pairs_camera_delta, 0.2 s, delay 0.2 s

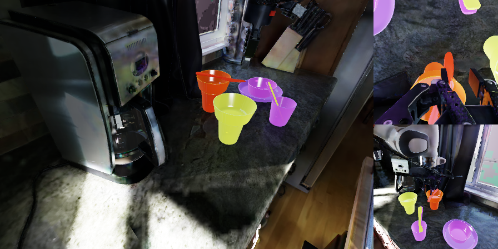R 181 -191 628, -12 81 57, -20 55 -81, 34. Camera 422, 2 -80 -61

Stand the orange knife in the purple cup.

position x=-53 y=-17 z=+23 rotation rx=-2.3 ry=+13.8 rz=-7.4 grip=+1
